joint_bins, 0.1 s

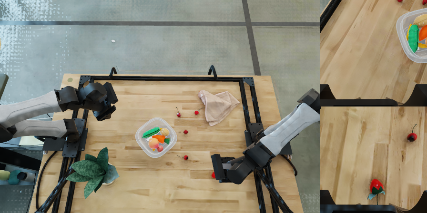R joints 38 72 39 -32 12 33, -154 -266 76, -11 44 -89, 99 12 -7, 51. L joints 30 53 43 -50 0 0, 90 280 140, 23 -45 -86, -89 -45 0, 45. Camera -279 6 1035, 42 2 -91, 3 -100 -1

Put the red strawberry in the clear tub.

125 142 130 134 128 126 175 128 128 128 128 128 128 154
